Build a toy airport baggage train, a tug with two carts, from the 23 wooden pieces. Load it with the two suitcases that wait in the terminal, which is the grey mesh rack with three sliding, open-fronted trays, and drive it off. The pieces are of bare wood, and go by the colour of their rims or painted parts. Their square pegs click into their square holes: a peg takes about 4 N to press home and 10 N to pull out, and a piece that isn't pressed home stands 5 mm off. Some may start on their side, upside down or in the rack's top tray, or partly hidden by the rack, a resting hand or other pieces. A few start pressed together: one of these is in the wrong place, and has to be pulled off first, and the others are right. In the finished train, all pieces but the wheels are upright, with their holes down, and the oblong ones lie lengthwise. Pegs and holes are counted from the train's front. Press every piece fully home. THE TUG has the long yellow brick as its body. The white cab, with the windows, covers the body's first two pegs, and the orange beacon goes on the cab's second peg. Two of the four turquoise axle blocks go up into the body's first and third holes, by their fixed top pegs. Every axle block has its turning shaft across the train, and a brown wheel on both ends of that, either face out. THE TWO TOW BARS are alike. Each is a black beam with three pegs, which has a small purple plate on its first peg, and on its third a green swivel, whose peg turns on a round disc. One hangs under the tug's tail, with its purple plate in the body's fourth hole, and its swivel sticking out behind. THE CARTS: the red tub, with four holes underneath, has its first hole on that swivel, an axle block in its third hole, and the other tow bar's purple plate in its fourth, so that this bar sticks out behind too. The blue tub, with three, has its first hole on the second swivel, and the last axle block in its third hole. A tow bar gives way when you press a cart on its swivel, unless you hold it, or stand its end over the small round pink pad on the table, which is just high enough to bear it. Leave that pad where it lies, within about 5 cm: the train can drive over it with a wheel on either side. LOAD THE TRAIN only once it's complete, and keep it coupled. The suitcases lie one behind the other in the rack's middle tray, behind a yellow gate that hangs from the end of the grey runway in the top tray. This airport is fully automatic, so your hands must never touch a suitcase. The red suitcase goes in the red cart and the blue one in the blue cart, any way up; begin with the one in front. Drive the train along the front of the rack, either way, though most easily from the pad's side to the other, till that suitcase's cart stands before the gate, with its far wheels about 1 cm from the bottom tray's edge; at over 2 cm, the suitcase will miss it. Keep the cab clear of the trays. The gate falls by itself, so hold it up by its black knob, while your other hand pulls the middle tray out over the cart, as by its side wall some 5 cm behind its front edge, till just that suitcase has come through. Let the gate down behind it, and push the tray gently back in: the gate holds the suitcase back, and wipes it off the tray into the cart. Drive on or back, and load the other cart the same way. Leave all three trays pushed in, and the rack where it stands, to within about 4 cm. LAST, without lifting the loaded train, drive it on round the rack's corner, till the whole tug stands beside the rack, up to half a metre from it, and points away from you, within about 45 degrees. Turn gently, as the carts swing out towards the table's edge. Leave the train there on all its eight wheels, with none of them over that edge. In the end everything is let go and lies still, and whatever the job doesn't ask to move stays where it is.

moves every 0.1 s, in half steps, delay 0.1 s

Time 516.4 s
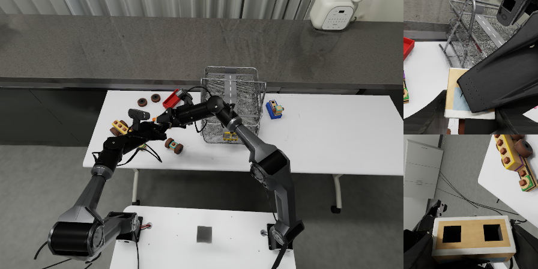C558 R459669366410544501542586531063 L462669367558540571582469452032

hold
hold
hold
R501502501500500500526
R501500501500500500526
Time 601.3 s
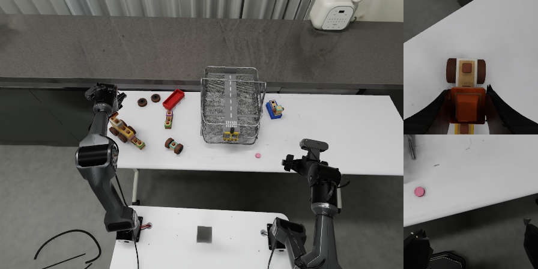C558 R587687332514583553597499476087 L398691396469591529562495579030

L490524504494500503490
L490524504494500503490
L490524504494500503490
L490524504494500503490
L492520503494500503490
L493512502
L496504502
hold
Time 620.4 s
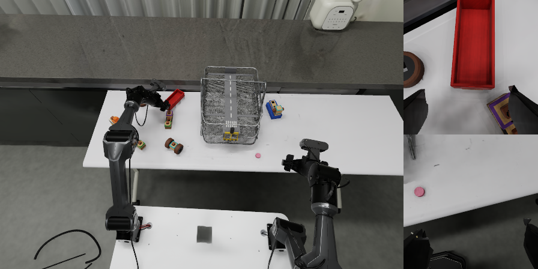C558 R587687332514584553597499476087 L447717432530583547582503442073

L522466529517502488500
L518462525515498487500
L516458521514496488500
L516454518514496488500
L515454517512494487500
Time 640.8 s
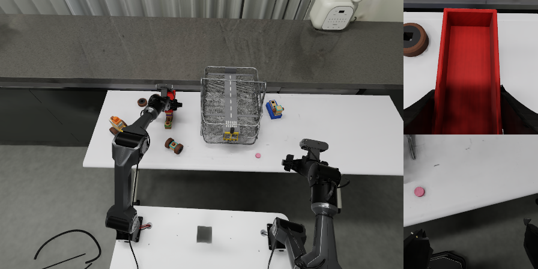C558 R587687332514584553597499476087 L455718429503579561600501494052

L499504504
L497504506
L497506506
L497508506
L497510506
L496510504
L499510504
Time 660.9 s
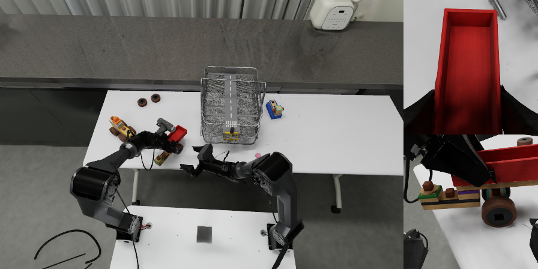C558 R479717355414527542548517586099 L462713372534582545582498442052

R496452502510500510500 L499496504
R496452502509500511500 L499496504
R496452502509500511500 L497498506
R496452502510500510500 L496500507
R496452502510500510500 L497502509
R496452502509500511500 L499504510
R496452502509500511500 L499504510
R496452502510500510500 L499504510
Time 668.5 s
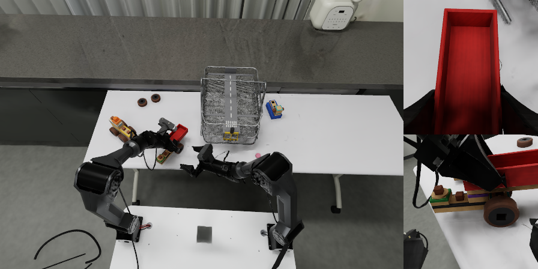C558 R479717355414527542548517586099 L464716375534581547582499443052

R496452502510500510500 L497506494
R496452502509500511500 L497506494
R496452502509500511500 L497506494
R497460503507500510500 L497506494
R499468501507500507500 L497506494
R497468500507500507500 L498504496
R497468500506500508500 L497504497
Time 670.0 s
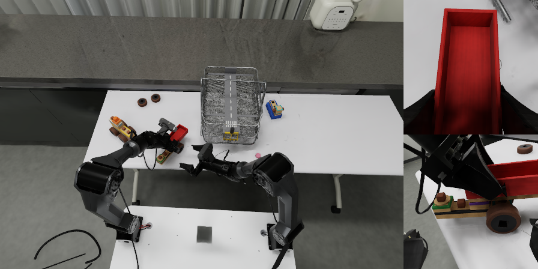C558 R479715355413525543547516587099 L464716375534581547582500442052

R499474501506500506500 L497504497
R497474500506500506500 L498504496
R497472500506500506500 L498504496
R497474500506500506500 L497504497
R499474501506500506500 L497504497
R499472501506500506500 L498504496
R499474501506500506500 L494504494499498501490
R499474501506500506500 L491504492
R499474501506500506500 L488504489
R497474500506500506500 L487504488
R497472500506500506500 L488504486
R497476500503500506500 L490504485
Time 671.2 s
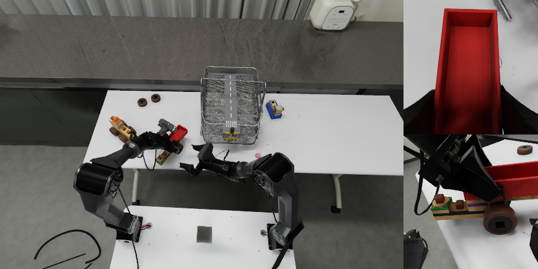C558 R479714355413524543547516587099 L463716374533581548582500442052

R499478501503500506500 L491500486
R499480501 L493498490
R499480501 L496492493
R497480500 L500488494
R497480500 L501484496
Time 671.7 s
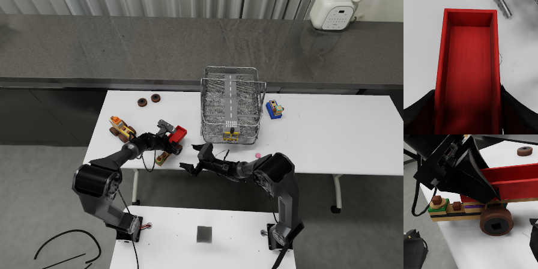C558 R479714355413524543547516587099 L462716373533582548582500443052

R497480500 L503482500
R499480501 L503482503
R499480501 L503484503
R497484500 L501484501
R497486500 L501486501
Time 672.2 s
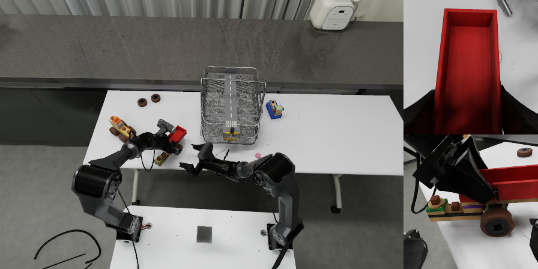C558 R479713355413524543547516587099 L462716373532583546582500443052

R497486500 L501486501
R497486500 L501486501
R499486501 L501486501
R499486501 L501486501
R499486501 L500488503
R497486500 L500492503
R497486500 L500494503
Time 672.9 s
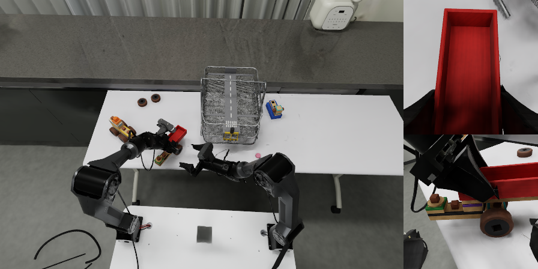C558 R479713355413523543547516587099 L462715373533582547582500443052

R499488499 L500494503
R499488499 L500494503
R500490500 L499496501
R500490500 L499496501
R500492500
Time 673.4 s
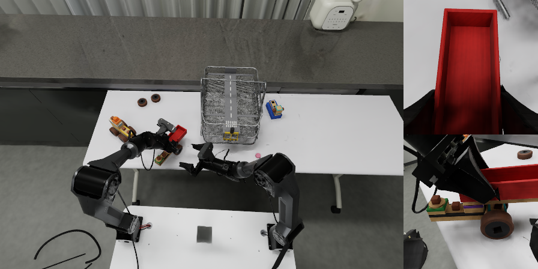C558 R478712355412522543547516587099 L462714373533582547582500442052

R499492499
R499492499
R499492499
R500492500
R500492500
R500494500
R500494500
R500494500
R500494500
R500496500 L497502497
R500496500 L494504494
R500496500 L493508493
L491512489
L491512489
L493510490
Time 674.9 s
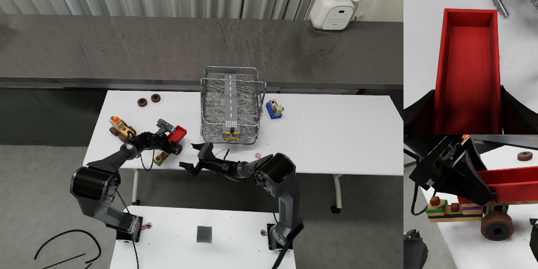C558 R478712355412522543547516587099 L462714372533582547581501441052

L494508494
L494506497
L494506500
L494504500
L494506500
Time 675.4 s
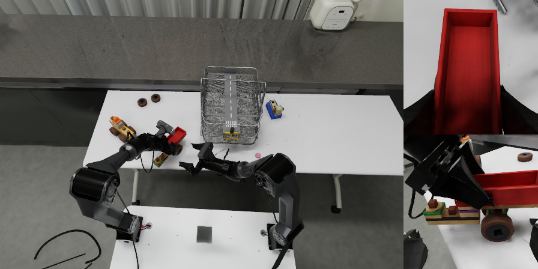C558 R478711356412521543546515587099 L462715371534582546581500441052

L494506500
L494506500
L496506502
L496506502
L497504500
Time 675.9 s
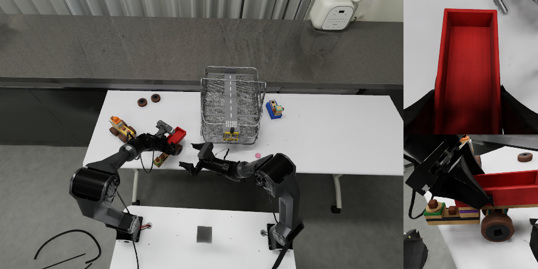C558 R478711356412521543546515587099 L461715371533582547581500441052

L497504500
L497504500
L497506500
L497504500
L497504500
L497504500
L497504500
L497504500
L497504500
L499504499
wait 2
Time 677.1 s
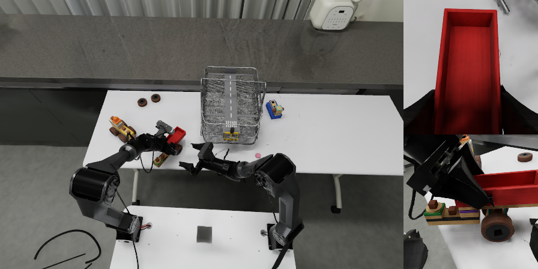C558 R478711356412521543546516587099 L461715371533582547581500442052

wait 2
L499502499
L499504499
L497504497
L496504496
L496504493
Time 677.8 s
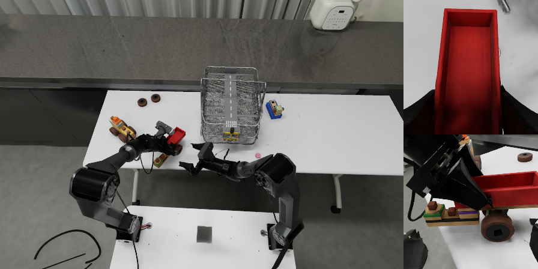C558 R478711356412521543546516587099 L461716370533582547582500443052

L496504493
L496504493
L497504494
L498504496
L498504496
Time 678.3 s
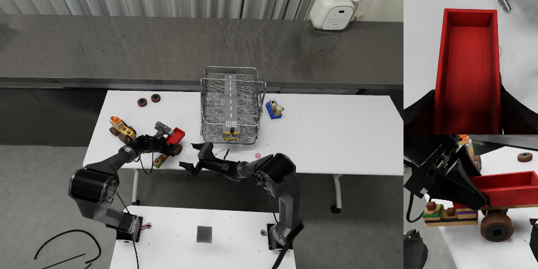C558 R478711356412521543546516587099 L460716370533581548582500443052

L498504496
L498504496
L498504496
L498504496
L500504497
L500504497
L501504496
L501504496
L500504497
L501504496
L501504496
L501504496
L501504496
L501504496
L501504496
L501504496
L500504497
L500502497
L500504497
L500504497
L500502497
L500502494
L498504490
L497502489
L495502487
L495504487
L497504489
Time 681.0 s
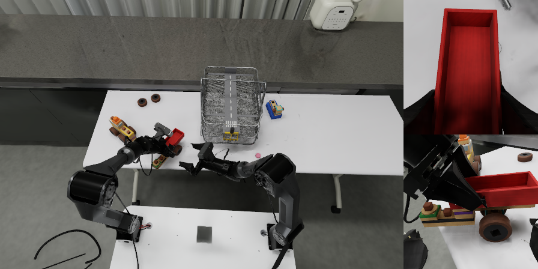C558 R478711356412521543546516587099 L459716369533582548582501443052

L498502493
L500502494
L501502496
L500502497
L500502497
hold
L500502497
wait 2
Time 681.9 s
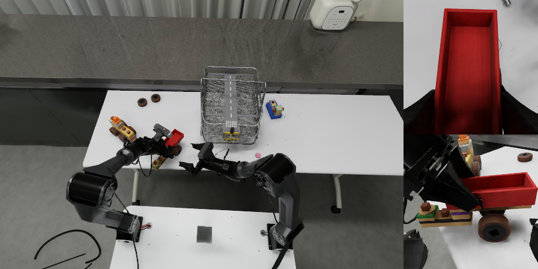C558 R478711356412521543546516587099 L459716368533582548582501443052

L503502497
L503502497
L503502497
L503502497
L503502497
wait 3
L501498499
L500496500
L503492500
L506486503499504501490
L509484508
L507482515500502503490
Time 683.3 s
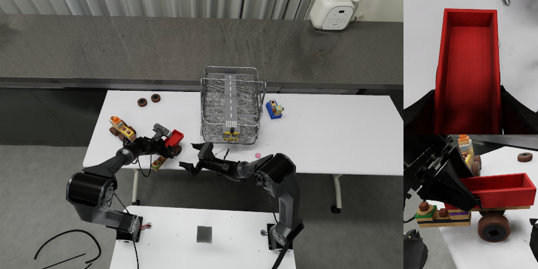C558 R478711356412521543546516587099 L459715367533583546582499443052

L509484520
L510486524502500504490
L509494522
L506498520
L506502517
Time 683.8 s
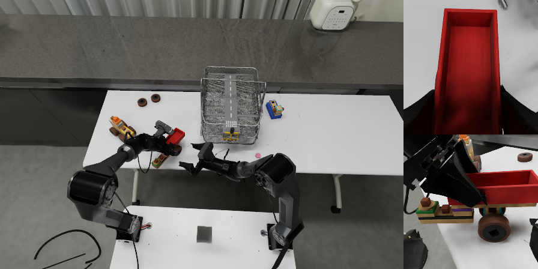C558 R478711356412521543546516587099 L460714369532584544582499442052

L505502515
L503498517506500500490
L502494518507500501490
L502492518507500501490
L500492517507498501490
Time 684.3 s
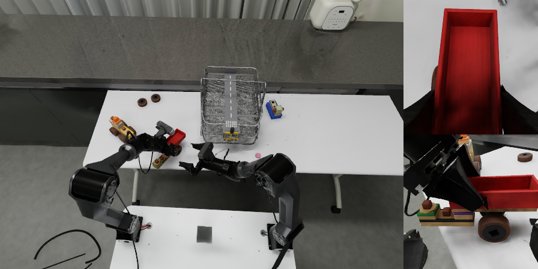C558 R478711356412521543546516587099 L461715369532585542581498442052

L500492517507498501490
L500492517507498501490
L500492517507500501490
L500492517507500501490
L500492517507500501490
L500492517507498501490
L500492517507498501490
L500492517507498501490
L500492517507500501490
L500492517507500501490
L500492517507500501490
L500492517507498501490
L500492517507498501490
L500492517507498501490
L500492517507500501490
L500492517507500501490
L500492517507500501490
L500492517507498501490
L500492517507498501490
L500492517507498501490
L500492517507498501490
L500484517507498501490
L500476514507500501490
L498466514507500501490
L495458511507500501490
L496460513510500501490
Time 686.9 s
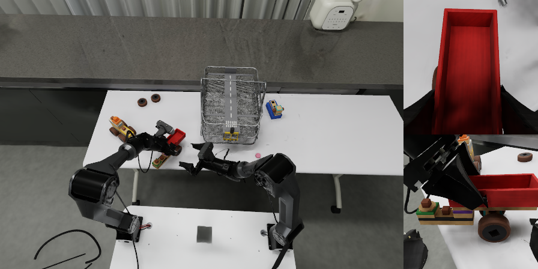C558 R478711356412521543546516587099 L461714369532585542581498442052

L500468514510500501490
L502482516508500500490
L502492518508498500490
L500492517508498500490
L502496518508498500490
L500504520508498500490
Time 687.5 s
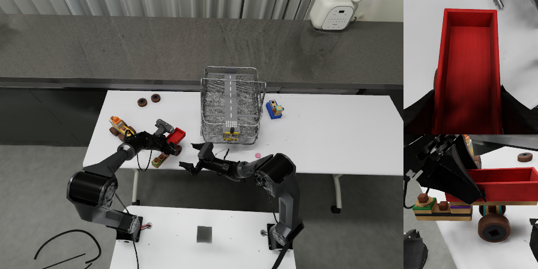C558 R478711356412521543546516587099 L461712368532585542581498441052

L500504520508498500490
L499504518507498501490
L499502518507496501490
L499500518507496501490
L498498517507496501490
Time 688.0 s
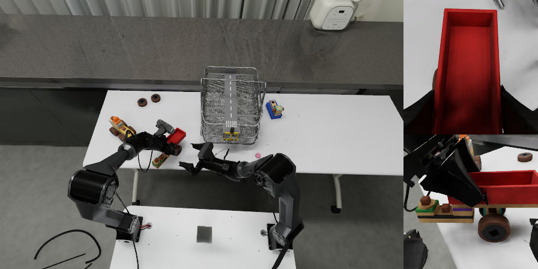C558 R478711356412521543546516587099 L461713369533585542581498441052

L499498516507498501490
L499496516507498501490
L499496516508498500490
L499496516508498500490
L499496516507498501490
L498494517507496501490
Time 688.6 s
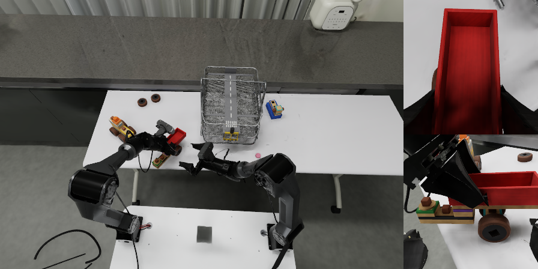C558 R478711356412521543546516587099 L461714369533584542581498441052

L498494517507496501490
L498494517507498501490
L498494517509498503490
L498494517509498503490
L498494517507498501490
L499494516507498501490
L499496516509498503490
L499494516507498501490
L499494516507498501490
L498496514507498501490
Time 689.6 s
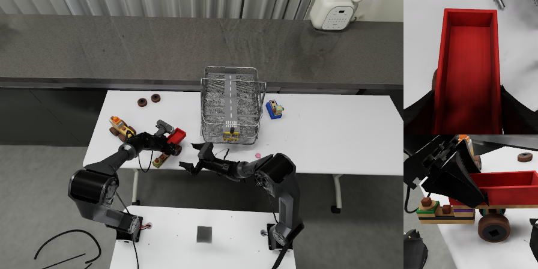C558 R478711356412521543546516587099 L461714369533584542581498442052

L499494516507498501490
L499496516507498501490
L498494517507498501490
L498494517507498501490
L499494516507498501490
L499494516507498501490
L498494517507498501490
L496496516506498503490
L496496516506498503490
L496496516504498504490
L498496517504498504490
L499494516
L502494516
L502494516
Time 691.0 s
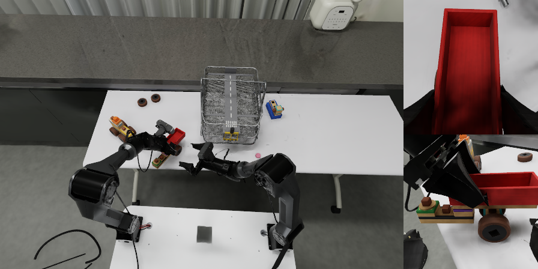C558 R478711356412521543546516587099 L461714369531585542582498442052

L502492516
L502492516
L502492516
L502492516
L503492514
L502492513
L500494514
L500492514
L500492514
L500494514
L500492514
L500492514
L500492514
L502492516
L502492516
L502494513
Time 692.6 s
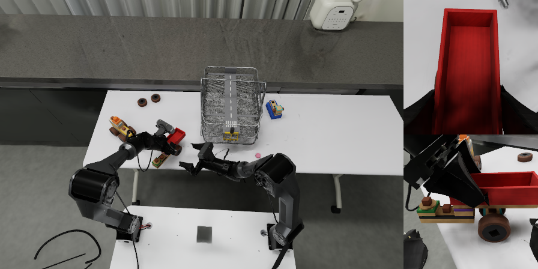C558 R478711356412521543546516587099 L461714369531585542582499442052

L500496511
L500496511
L500496511
L500496511
L500496511
L500494511
L500494508
L500496506
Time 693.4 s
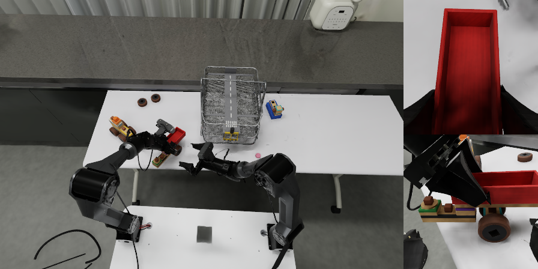C558 R478711356412521543546516587099 L461714370531585543582499442052

L500498506
L500498506
L499498507
L500498508
L500498511
L500498511
L502500510
L503500511
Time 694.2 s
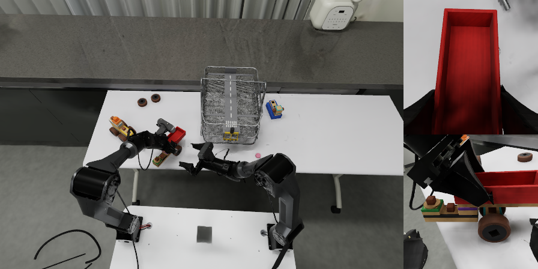C558 R478711356412521543546516587099 L461714371531585543582500442052

L502500510
L503498508
L502496507
L503496506
L500496506
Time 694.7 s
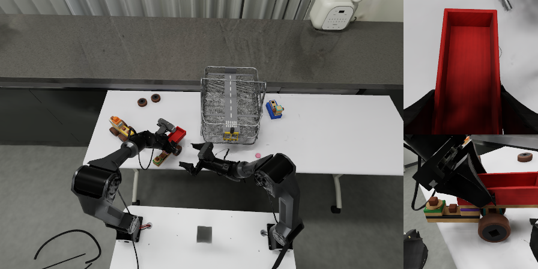C558 R478711356412521543546516587099 L461715372530585543582500442052

L500496506
L502496504
L502496504
L500496506
L500496506
L500496506
L502494504
L502494504
L502496504
L500496503
L500496503
L500496503
L500496503
L500496503
L500496503
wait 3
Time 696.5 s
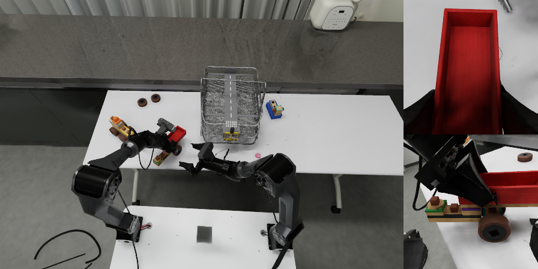C558 R478711356412521543546516587099 L461715372531585544582500442052

L500498500
L503500500
L503502500
hold
L501504499
L503506497
L503506497
L501506496
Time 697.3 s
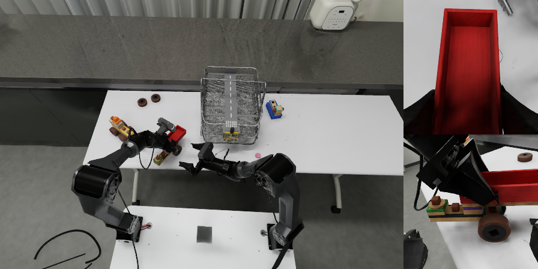C558 R478711356412521543546516587099 L462714373531584545582500443052

L501506496
L501506496
L501506496
L501506496
L501506496
L501506496
L501506496
L498506496
L498506496
L498506496
L498506496
L498506496
L498506496
L500506497
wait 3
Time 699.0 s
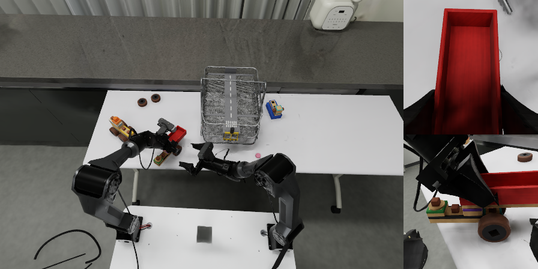C558 R478711356412521543546516587099 L462715372531584544582500442052

hold
hold
L500504497
L500504497
L500504497
L500504500
L500504500
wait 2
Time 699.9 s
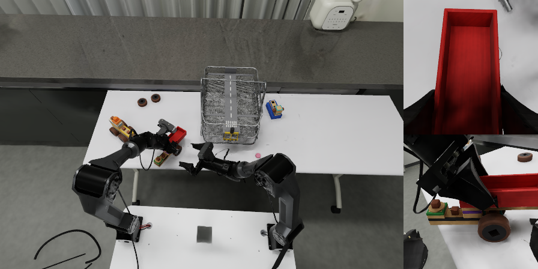C558 R478711356412521543546516587099 L462716372531584544582500442052

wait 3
L500502500
L500504500
hold
L500504500
L501504501
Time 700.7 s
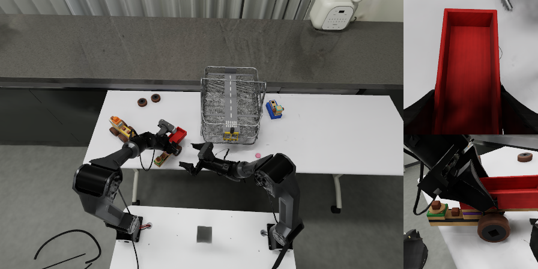C558 R478711356412521543546516587099 L462717372531584544582500442052

L503504503
L503502503
L503502503
hold
hold
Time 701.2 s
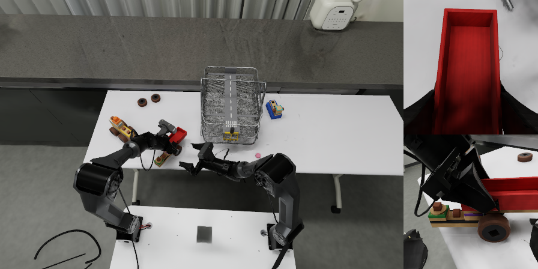C558 R478711356412521543546516587099 L462717372531584544582500443052

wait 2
L500502500
L500506500
L500508500
L499510499
L497524486493500502490
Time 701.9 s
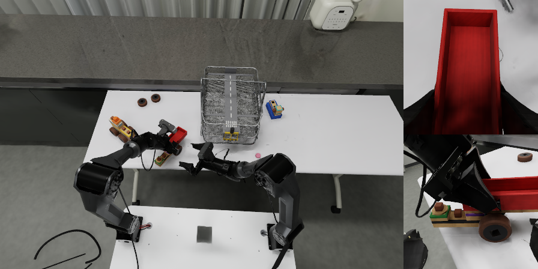C558 R478711356412521543546516587099 L462717373531584545582501442052

L495540473486502503490
L493548463482504505490
L492554456478504506490
L492552456479504508490
L492554454476504510490
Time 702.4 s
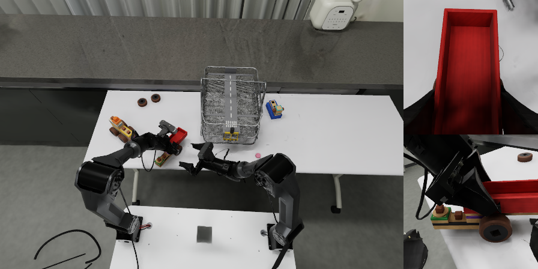C558 R478711356412521543546516587099 L462719373531584545582501442052

L490554452473504508490
L489552454472504504490
L490552455475506501490
L493552455479508499490
L495552453482508502490
